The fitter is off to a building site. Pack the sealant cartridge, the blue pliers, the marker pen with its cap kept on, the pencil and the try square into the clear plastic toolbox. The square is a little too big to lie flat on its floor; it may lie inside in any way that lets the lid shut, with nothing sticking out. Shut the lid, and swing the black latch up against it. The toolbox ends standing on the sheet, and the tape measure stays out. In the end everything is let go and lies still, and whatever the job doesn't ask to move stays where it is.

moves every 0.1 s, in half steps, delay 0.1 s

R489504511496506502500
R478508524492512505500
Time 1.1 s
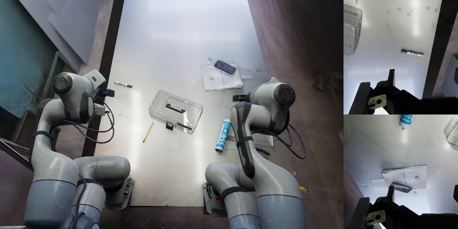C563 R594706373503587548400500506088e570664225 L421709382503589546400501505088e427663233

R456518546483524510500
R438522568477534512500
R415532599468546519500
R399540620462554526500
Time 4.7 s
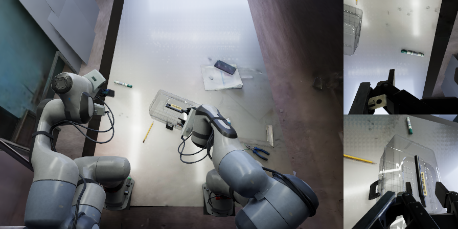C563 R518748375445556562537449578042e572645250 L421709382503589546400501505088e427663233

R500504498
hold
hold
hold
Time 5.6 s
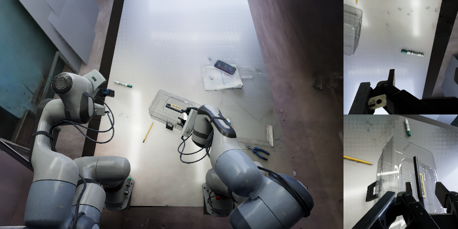C563 R518749376444553564537447577042e569645250 L421709382503589546400501505088e427663233

R486580558490498499500
R493584551488500499500
R496584545488500499500
R498556542490500499500
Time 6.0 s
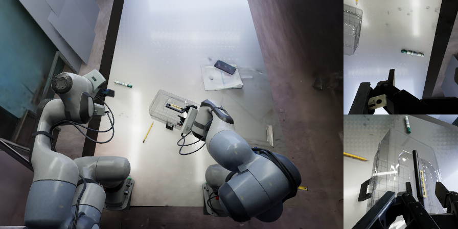C563 R517755383443553563536447577042e562640264 L421709382503589546400501505088e427663233

R498530540490500501500
R495514531492500501460
R492508519494498501460
R495512511494496499460
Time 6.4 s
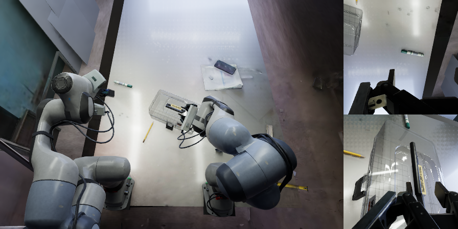C563 R518760388444553563537448577032e561638275 L421709382503589546400501505088e427663233

R497516506494496497476
R494510503494496497489
R492502499494496497489e515496515
R499482514475498506489e529494513
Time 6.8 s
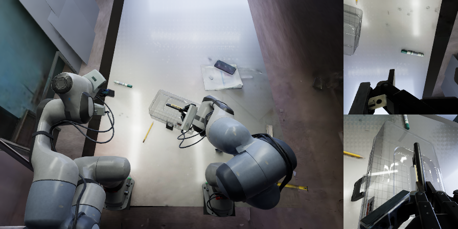C563 R518759388444553563537448577011e562638276 L421709382503589546400501505088e427663233

R505460528457498514490
R513442551442500524490
R519430571436502526490
R526434586432504529490
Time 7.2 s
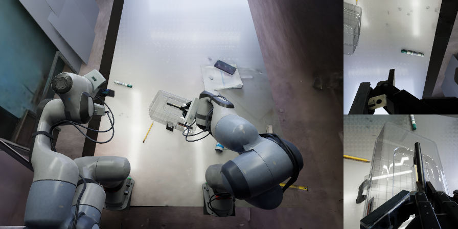C563 R520755390438560551537465586011e566638277 L421709382503589546400501505088e427663233

R529442594429504531490
R534464599433506531490
R536486603438506528490
R534506601444504526490
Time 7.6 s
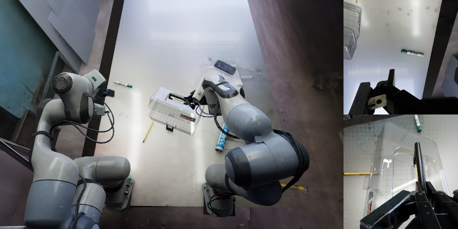C563 R524745399430564531540499592011e570637283 L421709382503589546400501505088e427663233

R528516598446502523490
R525520594446502521490
R523518592448500521490
R525516590448500521490
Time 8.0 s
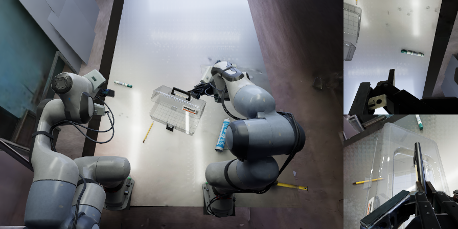C563 R529746410423561516539527588011e573639301 L421709382503589546400501505088e427663233

R527518590448500521490
R529520588448500521490
R528524586448500521490
R521522566461500514490
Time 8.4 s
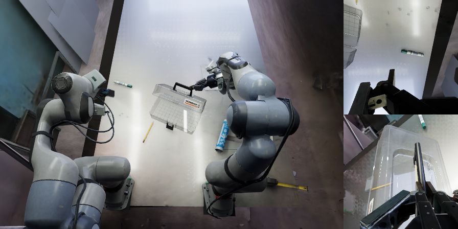C563 R532747418417555504536548580011e577643317 L421709382503589546400501505088e427663233

R513520547475498508490
R507518529484498502490
R501516514490498497490
R499514508491498495490
